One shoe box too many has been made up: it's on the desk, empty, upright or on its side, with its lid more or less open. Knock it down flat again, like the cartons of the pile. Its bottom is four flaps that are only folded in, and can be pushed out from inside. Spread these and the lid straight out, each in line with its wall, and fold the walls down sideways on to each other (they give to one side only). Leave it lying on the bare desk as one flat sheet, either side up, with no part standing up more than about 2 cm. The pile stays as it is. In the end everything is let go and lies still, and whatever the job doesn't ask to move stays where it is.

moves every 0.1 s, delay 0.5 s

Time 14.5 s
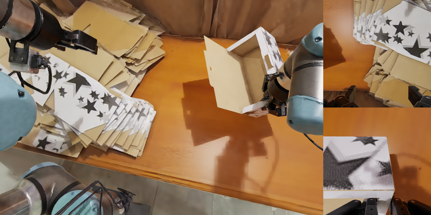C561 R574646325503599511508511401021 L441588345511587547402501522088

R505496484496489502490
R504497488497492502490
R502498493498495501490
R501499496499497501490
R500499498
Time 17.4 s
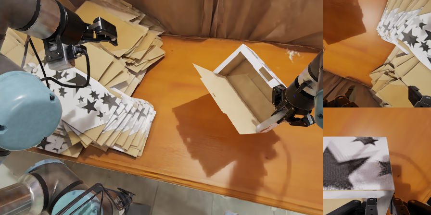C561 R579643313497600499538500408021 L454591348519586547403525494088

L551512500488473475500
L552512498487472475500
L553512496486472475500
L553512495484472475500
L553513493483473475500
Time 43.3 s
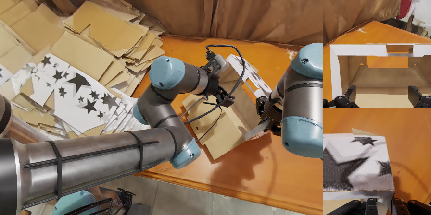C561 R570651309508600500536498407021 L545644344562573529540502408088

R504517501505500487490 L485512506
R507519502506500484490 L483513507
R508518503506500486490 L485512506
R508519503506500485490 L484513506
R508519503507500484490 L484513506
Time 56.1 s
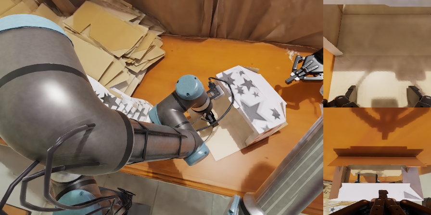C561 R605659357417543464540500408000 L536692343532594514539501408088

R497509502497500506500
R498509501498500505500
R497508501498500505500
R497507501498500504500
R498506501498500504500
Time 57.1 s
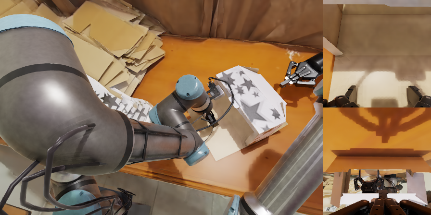C561 R603665358412528462539500408000 L536692343532594514539501408088

R498504501499500503500
R498504501498500503500
R498504501498500503500
R498504501498500503500
R499504501
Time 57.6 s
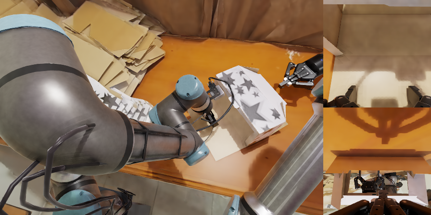C561 R603667358411525462540500408000 L536692343531594514539501408088

R499504501
R499504501499500502500
R499503500
R499502500
hold
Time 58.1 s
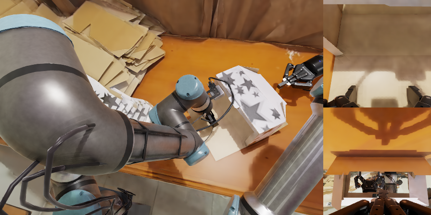C561 R602668358411522461540499408000 L536692343531594514539501408088

hold
hold
hold
L500501500
L500502500
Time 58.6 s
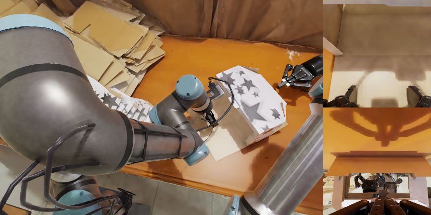C561 R602669359410521461540499408000 L536692343531594514539501408088

L500502500
L500502500
L499502500
hold
hold
L500502500
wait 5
L500501500
L500502500
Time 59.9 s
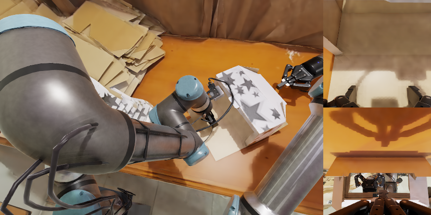C561 R602669359410520461540499408000 L536693343531594514539501408088

L500502500
hold
hold
hold
hold
L500501500
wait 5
L500501500
hold
hold
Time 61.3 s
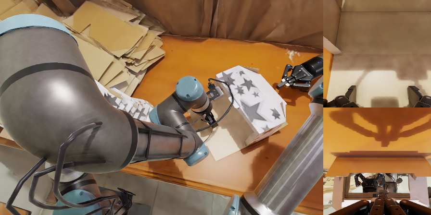C561 R602669359410520461540499408000 L536694343532594514539501408088

hold
hold
hold
L500501500
L500502500
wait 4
R494501498
R489503495
R484504493
R481505492
R479506492
R478506491 L499502499
R478507491 L499502499
R478507491 L499502499
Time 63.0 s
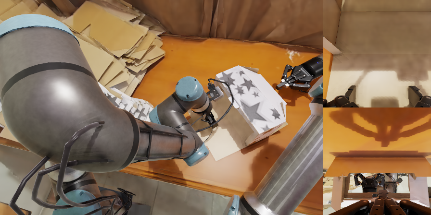C561 R601669358410520461540499408000 L536694343532594514539501408088

R478505491 L499502499
R477504491 L499502499
R480502492 L499502499
R487496495 L499502499
R494490498 L499502499
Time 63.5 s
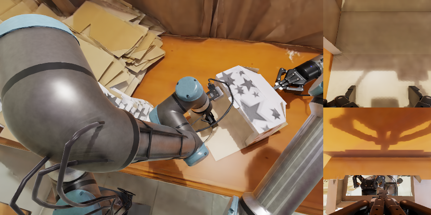C561 R595671355410520461540499408000 L536694343532594514539501408088

R500484501 L499502499
R504480502 L499502499
R507478504 L499502499
R508477504 L499502499
R509477504 L499502499
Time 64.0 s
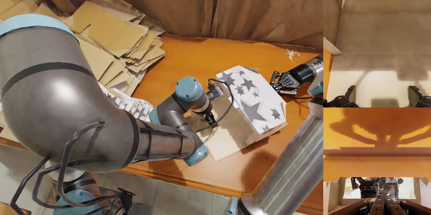C561 R589671353410520461540499408000 L536694343532594514539501408088

R509477504 L499502499
R507482503 L499502499
R505487502 L499502499
R500497500 L499502499
R496506498 L499502499
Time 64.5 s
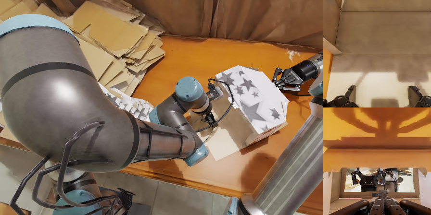C561 R590666353410520461540499408000 L536694343532594514539501408088

R493513497 L499502499
R490519496 L499502499
R489521496 L499502499
R488523495 L499502499
R487523495 L499502499
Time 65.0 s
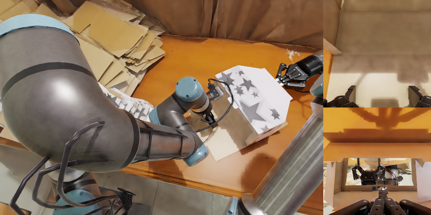C561 R592661354410520461540499408000 L536694343532594514539501408088

R487523495 L499502499
R489524496501500498500 L499502499
R491525497502500495500 L499502499
R493526498503500493500 L499502499
R494523498503500493500 L499502499
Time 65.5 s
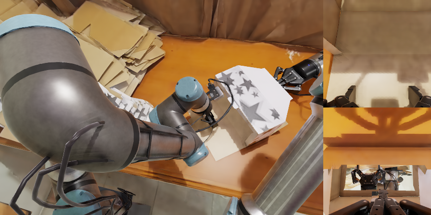C561 R589666353410520461540499408000 L536694343532594514539501408088

R498523500504500491500 L499502499
R502523501505500490500 L499502499
R505524502506500488500 L499502499
R507525503506500486500 L499502499
R506520503505500489500 L499502499
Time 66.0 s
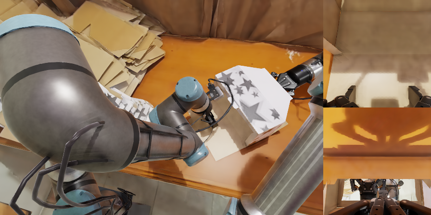C561 R587672352411523461540499408000 L536694343532594514539501408088

R507520503505500489500 L499502499
R508520504505500489500 L499502499
R509522504505500489500 L499502499
R510523505505500488500 L499502499
R510523505505500488500 L499502499
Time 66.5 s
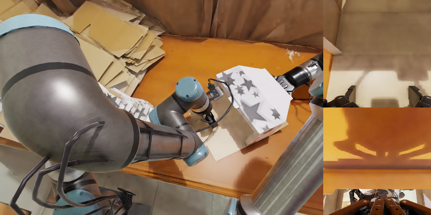C561 R587679352414535463539500408000 L536694343532594514539501408088

R509522505505500489500 L499502499
R509521504505500489500 L499502499
R502512505503503494500 L499502499
R496503507501506498500 L499502499
R490495508499508502500 L499502499
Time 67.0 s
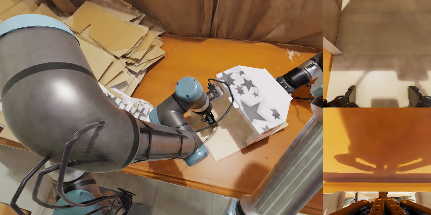C561 R590685353419547465539500408000 L536694343532594514539501408088

R486490509499510504500 L499502499
R485487510498511506500 L499502499
R483486509498512506500 L499502499
R482486510498512507500 L499502499
R481487510498513507500 L499502499
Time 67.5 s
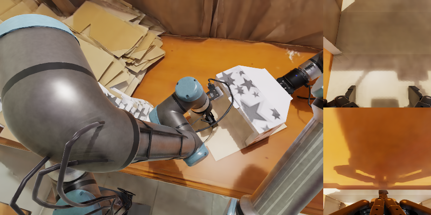C561 R592689355423555468538500407000 L536694343532594514539501408088

R480487510498513507500 L499502499
R481488509498512506500 L499502499
R480491510499512505500 L499502499
R479494511499512505500 L499502499
R479497512499512504500 L499502499
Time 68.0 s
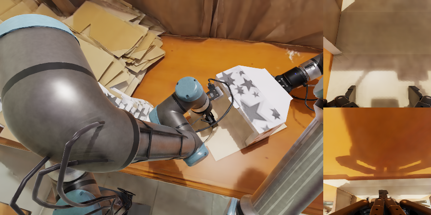C561 R587685358417550477527500404000 L536694343532594514539501408088

R478499512499513504500 L499502499
R481500510499511503500 L499502499
R486501513500508502500 L499502499
R491501516500505501500 L499502499
R495501520500503501500 L499502499
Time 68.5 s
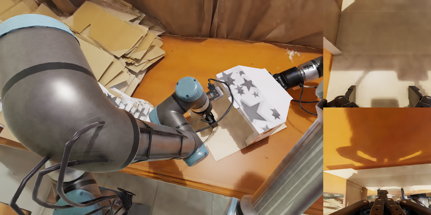C561 R582681361411544487514500401000 L536694343532594514539501408088

R498502523 L499502499
R499503524 L499502499
R500503525 L499502499
R500503525500501500500 L499502499
R500503524 L499502499
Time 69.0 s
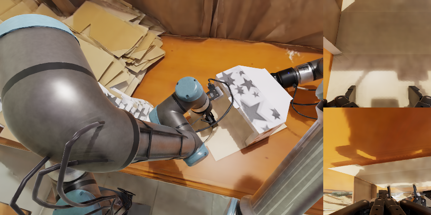C561 R577681365409542496504499400000 L536694343532594514539501408088

R500503524 L499502499
R500503524 L499502499
R501503524 L499502499
R501503524 L499502499
R502503524 L499502499
